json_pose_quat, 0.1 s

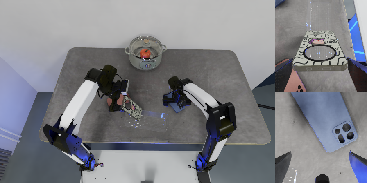R 331 -186 63, 2 -4 -100, 1 -100 4, 87. L 264 115 228, -7 -47 -88, -99 15 0, 80. Camera -89 50 925, 52 0 -86, 0 -100 1
{"right": {"position": [0.331, -0.186, 0.063], "rotation": [0.022, 1.000, 0.003, 0.008], "gripper": 0.087}, "left": {"position": [0.264, 0.115, 0.228], "rotation": [0.185, 0.633, -0.734, 0.160], "gripper": 0.080}}

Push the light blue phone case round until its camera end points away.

{"right": {"gripper": 0.084}, "left": {"position": [0.264, 0.115, 0.229], "rotation": [0.185, 0.634, -0.734, 0.161], "gripper": 0.039}}
